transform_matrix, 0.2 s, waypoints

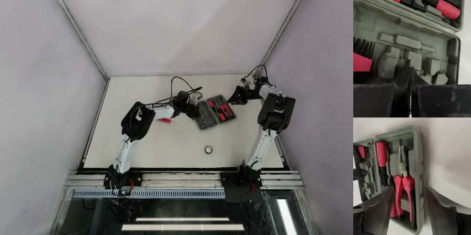R 463 -323 53, 42 66 -63, 23 -74 -62, 50. L 379 -117 29, 23 -82 -52, -79 -47 40, 0. Camera -120 2 851, 51 2 -86, 0 -100 -3
right matrix: 0.878 0.234 0.417 0.463 -0.113 -0.745 0.657 -0.323 0.465 -0.625 -0.628 0.053; gripper: 0.050
left matrix: 0.577 -0.785 0.226 0.379 -0.317 -0.470 -0.824 -0.117 0.753 0.404 -0.520 0.029; gripper: 0.000

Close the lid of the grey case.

right matrix: 0.871 0.259 0.418 0.462 -0.114 -0.720 0.685 -0.321 0.478 -0.644 -0.597 0.043
left matrix: 0.622 -0.757 0.200 0.367 -0.360 -0.503 -0.786 -0.105 0.695 0.417 -0.585 0.005
